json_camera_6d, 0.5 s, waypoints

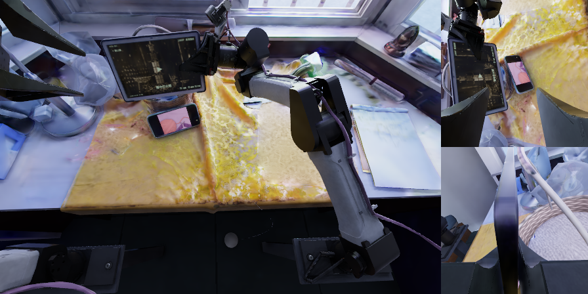R -104 -228 512, -97 0 -24, -19 -59 78, 10. L -215 -112 270, 82 4 57, -5 100 -1, 59. Camera 549, 2 -45 -89
{"right": {"position": [-0.104, -0.228, 0.512], "rotation": [0.143, -0.804, -0.577, -0.188, -0.594, 0.782], "gripper": 0.010}, "left": {"position": [-0.215, -0.112, 0.270], "rotation": [0.573, 0.018, -0.820, -0.045, 0.999, -0.009], "gripper": 0.059}}

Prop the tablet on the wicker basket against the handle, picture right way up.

{"right": {"position": [-0.102, -0.222, 0.527], "rotation": [0.132, -0.831, -0.540, -0.171, -0.556, 0.813], "gripper": 0.000}, "left": {"position": [-0.215, -0.112, 0.270], "rotation": [0.572, 0.018, -0.820, -0.045, 0.999, -0.009], "gripper": 0.060}}
